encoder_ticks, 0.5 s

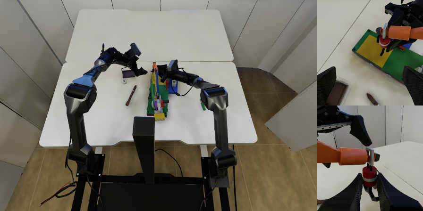R joints 13 140 -93 -67 -62 47, 505 7 162, 36 93 -4, 93 -36 -7, 20. L joints -15 117 -100 -38 46 67, 497 89 193, 40 -57 -72, -85 -52 -7, 99. Camera -198 -17 968, 50 0 -87, 3 -100 2
2194,3638,988,1290,1343,2584,20,1883,3383,916,1615,2574,2807,99

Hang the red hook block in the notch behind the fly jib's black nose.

2195,3669,974,1321,1319,2511,7,1883,3383,916,1615,2574,2807,99
